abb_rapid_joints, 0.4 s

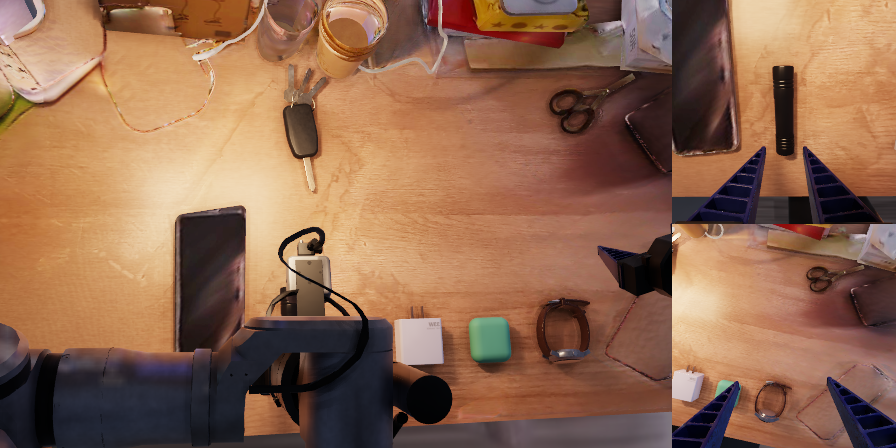R joints -39 -98 55 -144 -51 53 -30, 294 -272 187, 41 11 -91, 26 -97 0, 89. L joints -39 34 -74 -123 27 95 0, 191 73 36, 18 1 -98, -2 -100 -1, 39. Camera 173 187 871, 19 -19 -96, -4 -98 19
T_ROB_R: MoveAbsJ [-39.1,-98.2,54.6,-143.9,-51.5,53.3,-30.4], vmax, fine, tool0;
T_ROB_R: g_MoveTo 88.5;
T_ROB_L: MoveAbsJ [-38.6,34.4,-74.4,-123.4,27.3,95.1,0.0], vmax, fine, tool0;
T_ROB_L: g_MoveTo 38.9;

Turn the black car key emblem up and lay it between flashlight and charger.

T_ROB_R: g_MoveTo 89.7;
T_ROB_L: MoveAbsJ [-46.3,32.6,-69.3,-116.5,28.7,95.0,1.2], vmax, fine, tool0;
T_ROB_L: g_MoveTo 47.3;
